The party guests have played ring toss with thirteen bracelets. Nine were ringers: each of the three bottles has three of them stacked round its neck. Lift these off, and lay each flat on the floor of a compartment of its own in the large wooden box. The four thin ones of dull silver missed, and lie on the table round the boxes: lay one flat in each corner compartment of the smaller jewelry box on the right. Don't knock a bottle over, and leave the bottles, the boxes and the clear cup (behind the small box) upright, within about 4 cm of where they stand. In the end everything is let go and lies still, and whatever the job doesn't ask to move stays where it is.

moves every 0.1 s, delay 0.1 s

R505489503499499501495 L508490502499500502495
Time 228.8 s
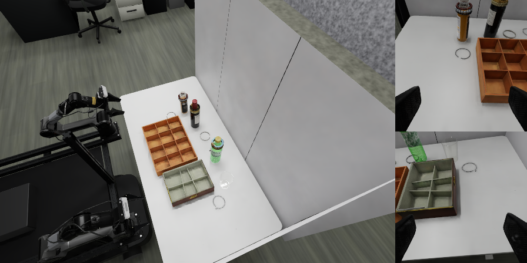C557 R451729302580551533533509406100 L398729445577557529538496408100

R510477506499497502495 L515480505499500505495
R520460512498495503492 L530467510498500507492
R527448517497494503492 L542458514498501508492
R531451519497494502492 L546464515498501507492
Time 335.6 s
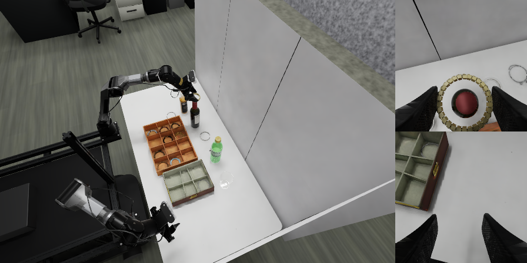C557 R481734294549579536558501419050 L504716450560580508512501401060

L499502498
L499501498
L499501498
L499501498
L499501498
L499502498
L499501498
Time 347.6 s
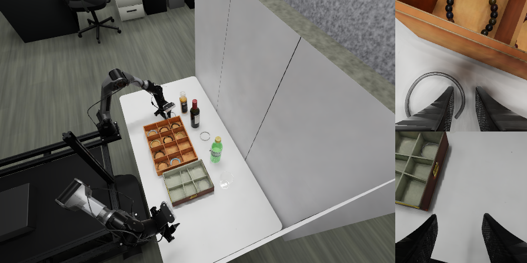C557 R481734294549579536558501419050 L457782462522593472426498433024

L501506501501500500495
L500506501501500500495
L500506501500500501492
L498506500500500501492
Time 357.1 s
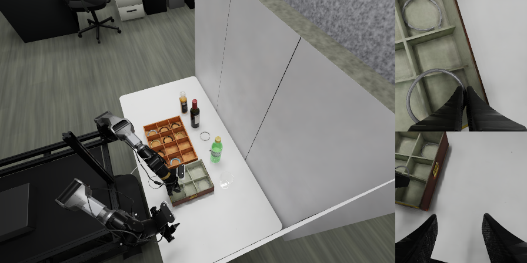C557 R481734294549579536558501419050 L482760332537589475504471404004

L501505488500499500500
L500505491
L499504494
L498504496
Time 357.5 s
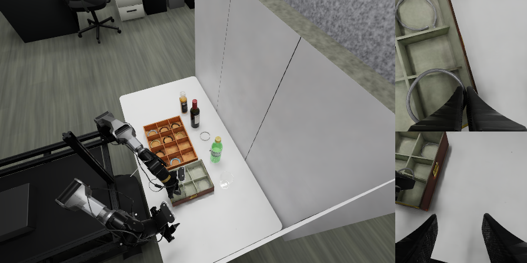C557 R481734294549579536558501419050 L482761329538589475506471404004

L499503496
L499502496
L499502496
L499503496
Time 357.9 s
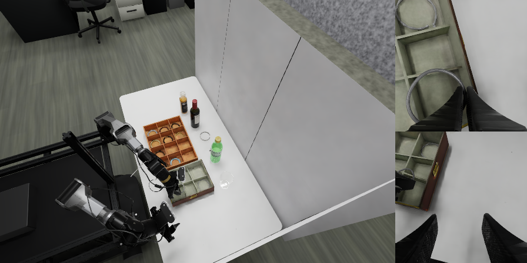C557 R481734294549579536558501419050 L482761329537589476506471404004

L499503496
L499503496
L499503496
L499503496
L499503496
L499503497
L500502498
hold
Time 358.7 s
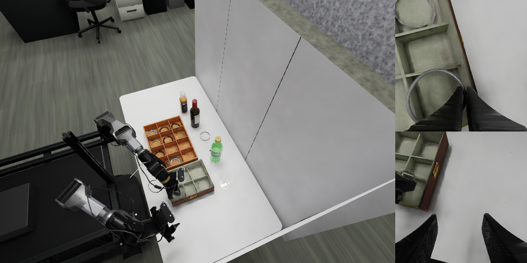C557 R481734294549579536558501419050 L482762328537590476506472404004

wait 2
L498509496
L495518493500501501500
L495523493
L497523495
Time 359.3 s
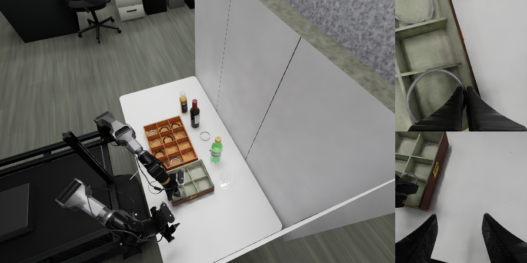C557 R481734294549579536558501419050 L481765327537590476505472404004

L499523497
L500522499
L501521499
L501520500
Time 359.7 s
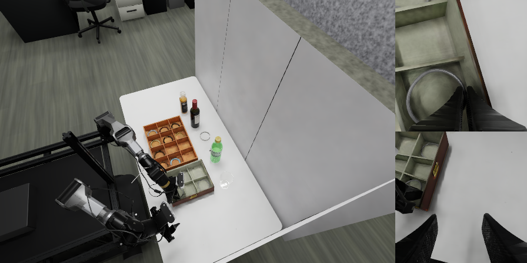C557 R481734294549579536558501419050 L480773326536590476505472404004

L501513500
L501507500
L501502501500500500514
L501501501500500500506
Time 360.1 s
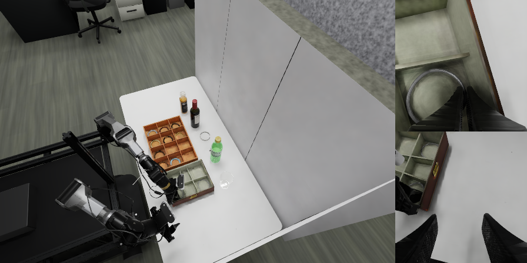C557 R481734294549579536558501419050 L480777326536590476504472404007

hold
hold
hold
hold
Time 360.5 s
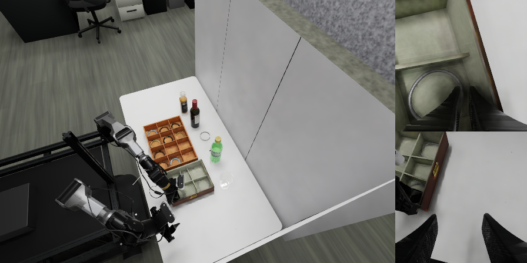C557 R481734294549579536558501419050 L480777326536590475504472404009

hold
L501488501
L502476500
L503457505499499499515
L503445511499499498515
L507456524500498498507
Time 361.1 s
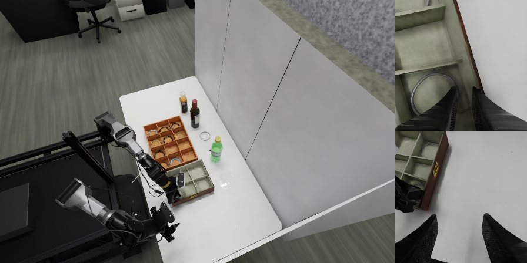C557 R481734294549579536558501419050 L481770326538589476505472404020

L512468535501497498500
L514482542503496499500
L517492545504495499500
L518494545504495498500
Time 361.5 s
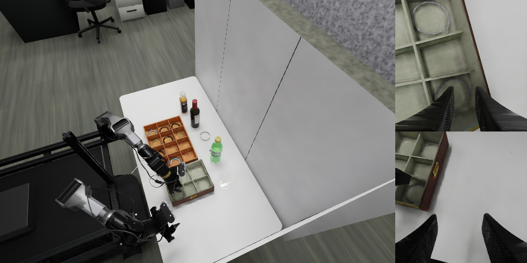C557 R481734294549579536558501419050 L484761337539589478508473404024

L518493544503495497500
L513492529502497497500
L513492529502497497500
L513493533502497498500
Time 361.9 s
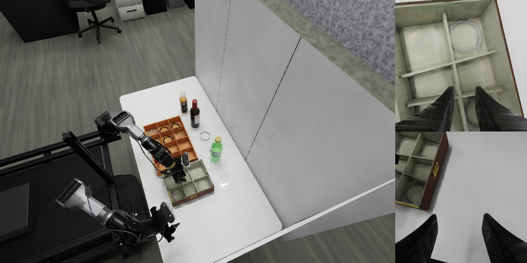C557 R481734294549579536558501419050 L489761349541590484513477404024

L516493540503496498500
L513493531502497498500
L513493532502497498500
L513493534503497498500
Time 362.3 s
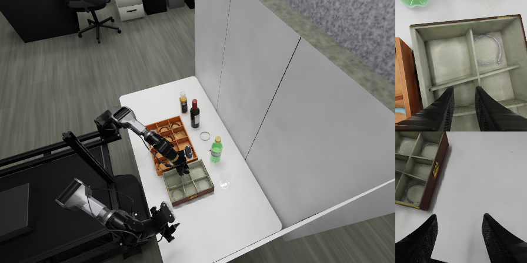C557 R481734294549579536558501419050 L493760360543590489517480404024

L515493540503497497500
L512493530502498497500
L513493531503497497500
L514493535503497498500
